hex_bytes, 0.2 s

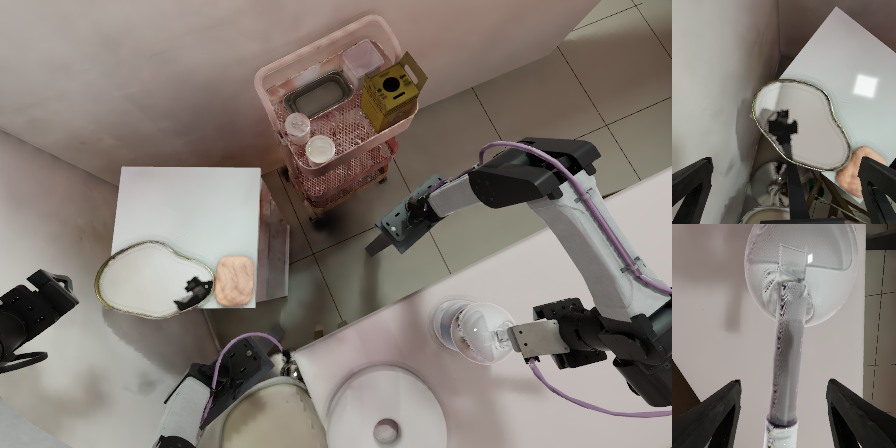R 422 652 -87, 8 98 -16, -22 17 96, 53. L -442 547 -22, -27 89 36, 78 -1 62, 89. Camera 969, 3 98 18, 100 -3 0

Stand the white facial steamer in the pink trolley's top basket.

7AE8098027F78087E865C800800800800800800000
